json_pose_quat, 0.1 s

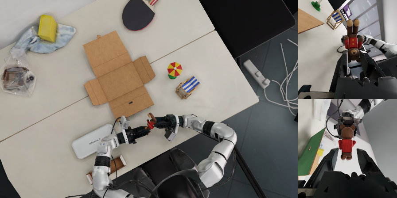R 270 -61 117, 42 86 29, -52 -3 85, 45. L 261 -19 110, -19 -97 -14, -51 -3 86, 27. Camera 223 -8 1354, 12 -7 -99, -50 -87 0
{"right": {"position": [0.270, -0.061, 0.117], "rotation": [0.359, -0.002, 0.595, 0.719], "gripper": 0.045}, "left": {"position": [0.261, -0.019, 0.110], "rotation": [0.647, 0.708, -0.261, 0.106], "gripper": 0.027}}

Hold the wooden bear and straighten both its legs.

{"right": {"position": [0.260, -0.081, 0.109], "rotation": [0.358, -0.001, 0.598, 0.717], "gripper": 0.046}, "left": {"position": [0.261, -0.014, 0.107], "rotation": [0.629, 0.712, -0.290, 0.117], "gripper": 0.016}}
